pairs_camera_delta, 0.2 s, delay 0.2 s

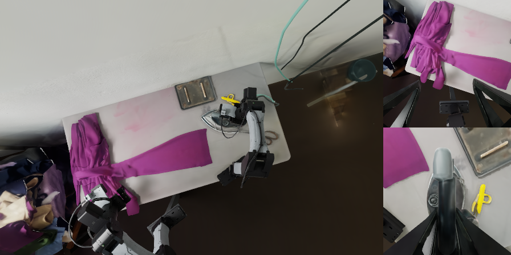R 202 -56 1123, -33 11 94, 17 -97 17, 32. L -331 286 897, -26 -24 93, 80 -59 7, 98. Camera 1236, 0 -11 -99

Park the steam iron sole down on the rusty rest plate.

R: position x=-13 y=-9 z=-37 rotation rx=+4.1 ry=-3.7 rz=+0.6 grip=-32
